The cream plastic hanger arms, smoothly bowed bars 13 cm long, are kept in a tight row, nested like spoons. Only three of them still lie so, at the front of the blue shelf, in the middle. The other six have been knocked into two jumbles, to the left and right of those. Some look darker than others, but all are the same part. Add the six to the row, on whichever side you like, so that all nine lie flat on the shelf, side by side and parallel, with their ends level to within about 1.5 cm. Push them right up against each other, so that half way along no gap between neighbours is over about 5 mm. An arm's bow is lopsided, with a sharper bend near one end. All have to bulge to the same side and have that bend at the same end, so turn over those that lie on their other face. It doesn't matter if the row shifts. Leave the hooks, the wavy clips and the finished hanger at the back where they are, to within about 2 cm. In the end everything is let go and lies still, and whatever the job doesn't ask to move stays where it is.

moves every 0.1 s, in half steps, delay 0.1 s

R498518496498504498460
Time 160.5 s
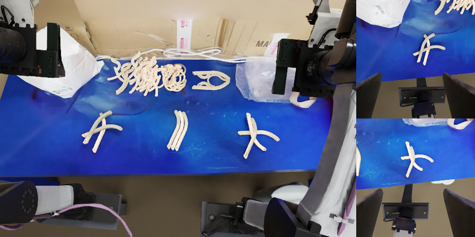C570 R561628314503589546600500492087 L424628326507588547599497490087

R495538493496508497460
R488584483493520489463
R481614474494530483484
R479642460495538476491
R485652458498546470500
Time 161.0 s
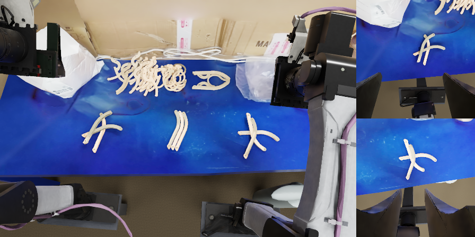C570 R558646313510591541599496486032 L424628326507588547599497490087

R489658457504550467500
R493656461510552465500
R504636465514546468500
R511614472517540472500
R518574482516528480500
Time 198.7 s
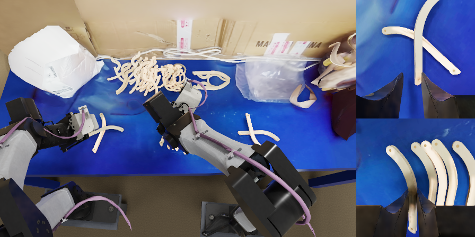C570 R492700316496586551590525465010 L429696311554575538539517410025

R502502498 L508514487494500499500
L508514487494500497500
L506516487494500497500
L506514487494500497500
L508514487494500497500
L508514487494500497500
L508514487494500497500
L506514487494500497500
L506514487494500497500
L506514487494500499500
L507514489
L507514489
L507512489
L507512489
L505512489
L505512489
L505512489
L507512491
L507512491
L505512489
L506516485
L510520481
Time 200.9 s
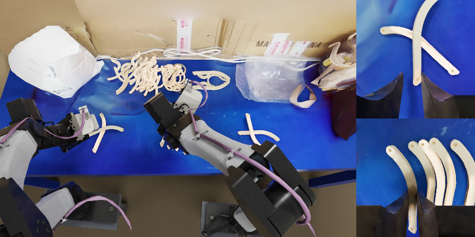C570 R493700316497586551590525464010 L429697311554576537540516410025

L508518483
L507512489
L504506498
L502502500
hold
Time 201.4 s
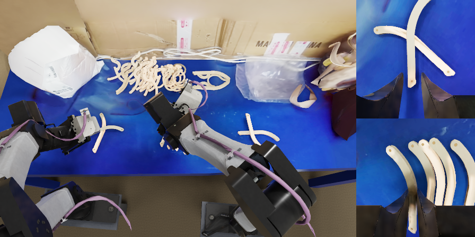C570 R493700316497586551590525464010 L429698309554576537540515409025

hold
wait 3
R500498500500500500514 L500502498498500500475
R500498500500500500509 L500502498500500500475
R500498500500500500506 L500502498500500500490
L500502498500502500492
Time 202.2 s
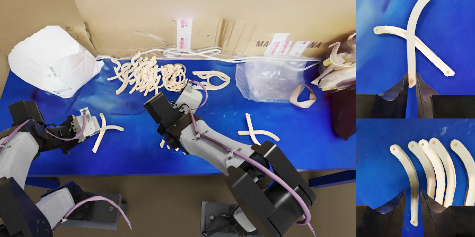C570 R493700316497586551590525464020 L430698309554576536540515410010

L500502498500502500492
L500502500500502500492
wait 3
R498482502 L500488500502502502492
R496466502502500502500 L500474500
R491446509505500505500 L500452500
R486428516507500507500 L495432507509500505492
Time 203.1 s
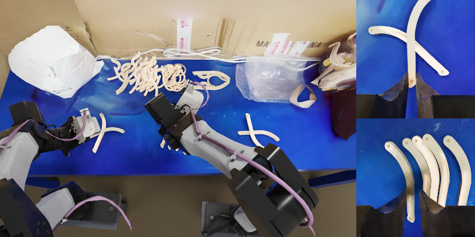C570 R494700314498587549591522464018 L430698308555576535540512409010

R480424515507502511500 L495422509506494499492
R477426513506504515500 L497424504497488494492
R469442508505506526510 L502438504481474480492
R460454503502508536510 L506450501470462467492
R449464494500510548506 L511458495454444451492
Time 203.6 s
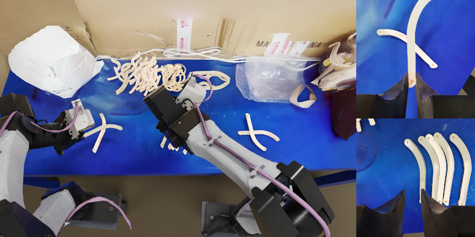C570 R492687314492585552588531463024 L431685306557575532546503411010

R444472485495512555500 L517460490440432439492
R446482474489512558500 L519456492433422432492
R444484473485510562500 L521452493429418426492
R442480473481508563500 L522450495428416422492
R442476471479506563500 L522448497428416420492
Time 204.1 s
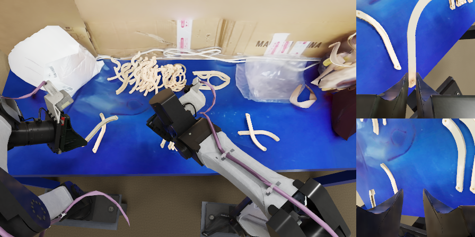C570 R481680313465576554567561459027 L434681300572563529567445450010

R442474471477502563500 L520446498428416418492
R442474469477500561500 L522446497427418416492
R444474469475496559500 L523452493427422414492
R446476466475494555500 L525456489429426412492
R451482466474492548500 L521462491438434419492
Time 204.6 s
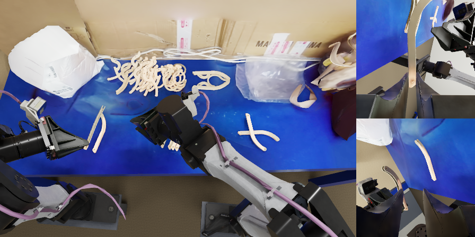C570 R469672310437558551536580453027 L438673296581539544534408520010

R456490469475490539500 L518466496447444428492
R456504473475490527500 L516472500461458444492
R452516474478490517500 L518478500471468457492
R453524476483492508500 L518484502483480474492
R453522481488494503500 L519488504490486485492
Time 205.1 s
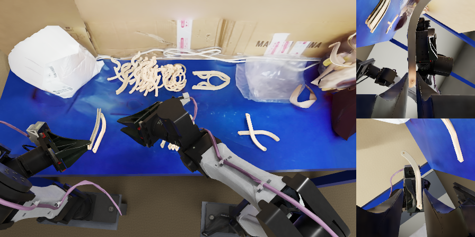C570 R461668307423546544518582446027 L443668293577524559488415550010

R460518489492496501500 L517490504495490493492
R465512496 L514494502497494494492
R474502503 L512496501497496494492
R479498507 L508498499
R483496508 L508498499
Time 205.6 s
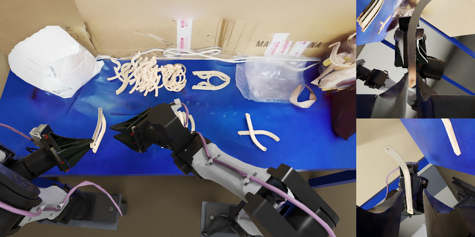C570 R456671304421547539519580442027 L444667294575522562482417552010

R483498508 L508498499
R485498508 L508500497
R485498508 L506500497
R485498508 L506500497
R485498508 L506500497
R485498508 L506500497
R485498508 L506500497
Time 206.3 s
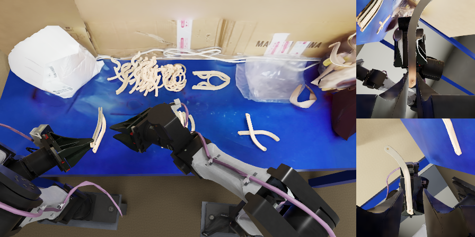C570 R456671304421547540518580442027 L444666294575522562481417552010

R489500505 L506500497
R492500503 L506500497
R496500502
hold
hold
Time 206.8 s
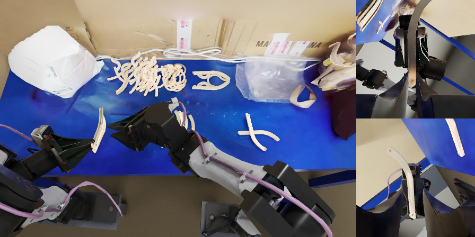C570 R454670305421546540518580443027 L445667294575522562481417552010

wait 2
R490502499503500508500
R482502500506500515500
R475512495504500516500
R478532489497502508500
R482538484492502501500
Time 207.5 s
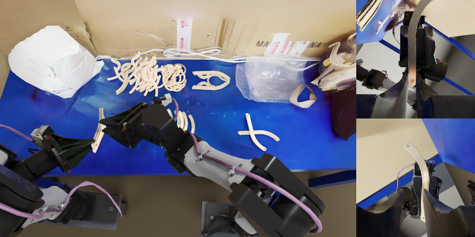C570 R449666306416534543509586450027 L445667294575522562480417552010

R486534488492502497500
R488528485491500495500
R488522485494498497500
R493510489
R498506498
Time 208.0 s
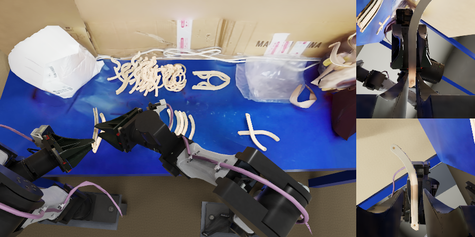C570 R446670305417535542509584447027 L445667294575522563481417552009

hold
hold
R500502500500500500472
R500500500500500500472
R500500500500500500489
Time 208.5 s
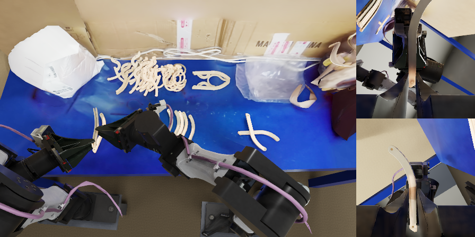C570 R446671305417535542509584447010 L445666294575521563480417552009

R500500498500500500492
R500500498500500500492
R500500500500500500492
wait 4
L500500500500500500517
L500500500500500500517
L500500500500500500514
hold
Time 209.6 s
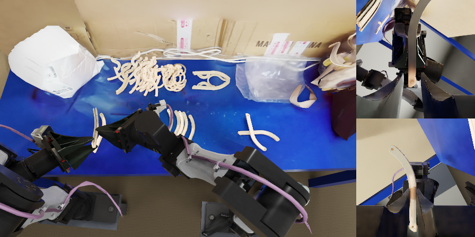C570 R446671305417535542509584447008 L445666294575521563480417552025

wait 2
R514504498 L488500503
R528508497498500498492 L478498505
R540510497 L470500506
R550510494498500496492 L463502507505500507500
R567510502502506480492 L461500507507514521500
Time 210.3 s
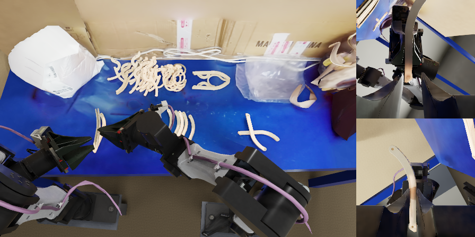C570 R448672305417536543509584446008 L444666294576520562477419554025

R579514504502508464492 L459496507508528531500
R593518517510512430492 L461490513509552555500
R597518535519514407492 L467486514507570572500
R596502557531504387492 L468478518509578592500
R595498571537494377492 L466474518509578604500
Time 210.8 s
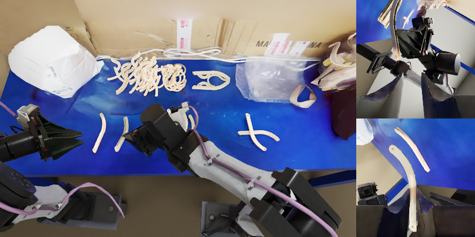C570 R463681303440569541536569437008 L437664296581537545511414550025

R597512571534480367492 L460474519516568613500
R600536562525470356492 L452476522522558616500
R593546555517468375492 L445474525536542616500
R578544549514468400492 L437468532546532615500
R558538533512478436493 L437464532552518598500
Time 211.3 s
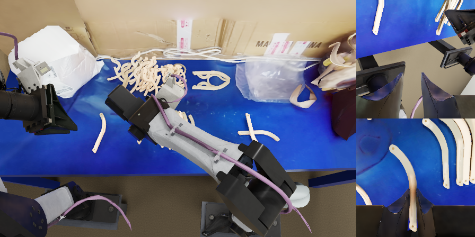C570 R481686313510588546586515451008 L432657302547586522587451507025

R539534521509486461492 L439462532555508584500
R526526511506492479493 L449470524541500559500
R523528503502494486492 L461486511525496541500
R524524495501496488492 L473500507509494523500
R527522491496498486492 L481504506504494514500
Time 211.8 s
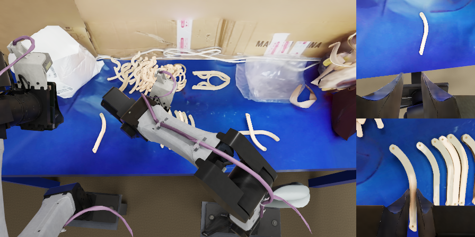C570 R484691318522583552591503458008 L424650306510587548599494490025

R525518491496498486492 L487502508503496508500
R523516491497498488492 L493500507
R521514491497498488492 L495498509
R521514491497498490493 L495498509
R521514491497498490493 L495498509
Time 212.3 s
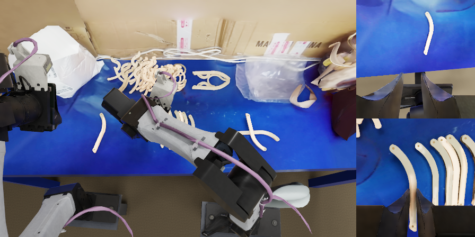C570 R484691318522583552591502458008 L423650306507587548600497491025

R521514491497498488493 L495498509
R521514491497498488493 L495498509
R521514491497498490493 L495498509
R521512491497498490493 L497500506
R521512491497498490493 L498500504
R521512491497498490493
R521512491497498490493
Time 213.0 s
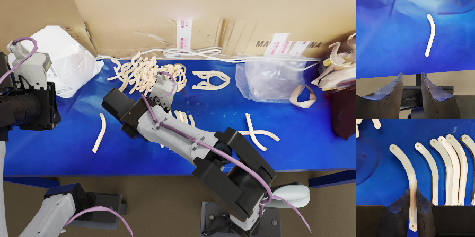C570 R484692318523583552591501458008 L423650307506587550600498492025

R521512491497498490493
R519510492497498490493
R515508494499498492493
R510504497
R508504497
